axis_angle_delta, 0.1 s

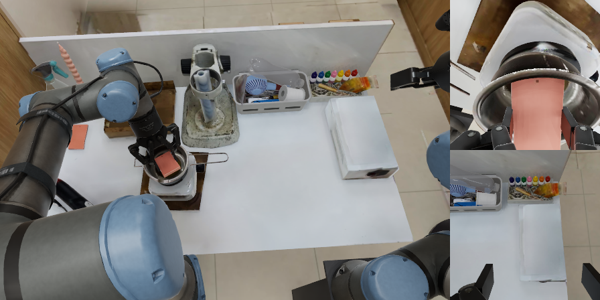R 369 -363 401, 45 1 -89, -1 -100 -2, 87. L 346 197 134, -43 -24 -87, 48 -88 1, 49. Camera -31 48 954, 44 -2 -90, -6 -100 -1

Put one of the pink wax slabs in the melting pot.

left position: 0.0 0.0 -0.3; rotation: -0.77 -0.48 0.42 0.2; gripper: 3.3
